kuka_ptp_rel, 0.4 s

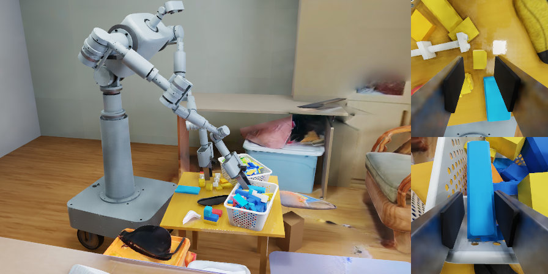R joints 6 105 -14 -24 30 38 80, 619 -73 96, 58 1 -82, 2 -100 0, 36. L joints -145 -111 150 -54 10 75 -67, 388 -12 81, 12 1 -99, 6 -100 0, 38. Camera 1004 -1737 983, -32 88 -34, 94 34 0

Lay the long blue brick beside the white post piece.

R: PTP_REL {A1 -0.06, A2 0.03, A3 0.24, A4 -0.05, A5 -0.47, A6 -0.07, A7 -0.05}
R: GRIP(24.3)
L: PTP_REL {A1 0.04, A2 0.09, A3 -0.04, A4 -0.66, A5 -0.10, A6 0.64, A7 0.02}
L: GRIP(38.0)
